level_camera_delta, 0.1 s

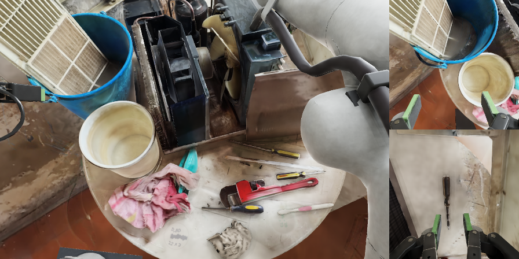R 240 685 640, 0 100 6, 100 0 8, 38. L -369 444 289, 4 88 48, 100 0 -8, 91. Camera 844, -5 91 42, 100 6 0

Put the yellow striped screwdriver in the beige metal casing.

R500501498500500500499
